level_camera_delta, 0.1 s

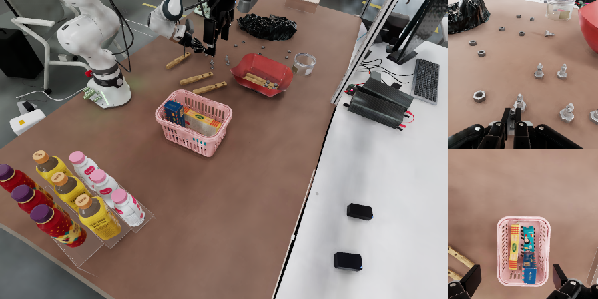R 6 392 662, -1 100 1, -39 0 -92, 91. L -57 818 1331, 85 52 12, 14 -1 -99, 10. Camera 852, 5 80 59, 100 -6 0

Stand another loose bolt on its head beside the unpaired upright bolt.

R500500500500500500501 L499503501501500501490
